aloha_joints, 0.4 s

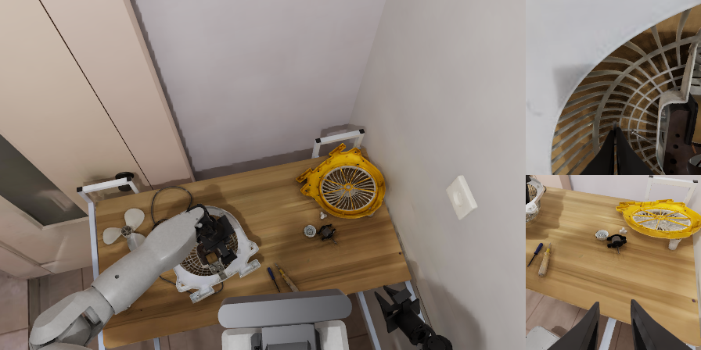R joints 52 1 -27 133 0 -13 47, 261 -298 171, 80 38 -46, 43 -90 0, 27. L joints 34 46 -66 -96 -35 -20 63, 482 128 42, -2 -28 -96, -43 87 -25, 2. Camera 60 27 1429, 42 -2 -91, -8 -100 -1
[0.601, 0.803, -1.144, -1.673, -0.619, -0.357, 1.096, 0.02, 0.914, 0.011, -0.466, 2.315, -0.007, -0.230, 0.812, 0.30]

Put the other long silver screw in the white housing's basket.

[0.604, 0.807, -1.136, -1.683, -0.612, -0.357, 1.110, 0.19, 0.914, 0.009, -0.471, 2.313, -0.009, -0.227, 0.813, 0.31]
